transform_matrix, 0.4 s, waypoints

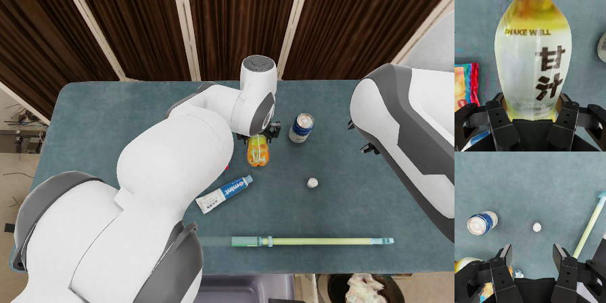R 502 -304 309, 0 1 -100, -93 -38 0, 54. L 577 -81 86, -12 -9 -99, 7 -99 8, 59. Camera 220 -12 859, 38 3 -93, 7 -100 -1
right matrix: 0.377 -0.926 -0.001 0.502 -0.926 -0.377 0.006 -0.304 -0.006 -0.001 -1.000 0.309; gripper: 0.054
left matrix: 0.990 0.074 -0.121 0.577 0.063 -0.994 -0.092 -0.081 -0.127 0.084 -0.988 0.086; gripper: 0.059

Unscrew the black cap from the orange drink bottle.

right matrix: 0.302 -0.953 0.001 0.508 -0.953 -0.302 -0.004 -0.240 0.004 0.001 -1.000 0.325
left matrix: 0.953 -0.302 0.031 0.563 -0.298 -0.951 -0.086 -0.057 0.056 0.073 -0.996 0.117; gripper: 0.020
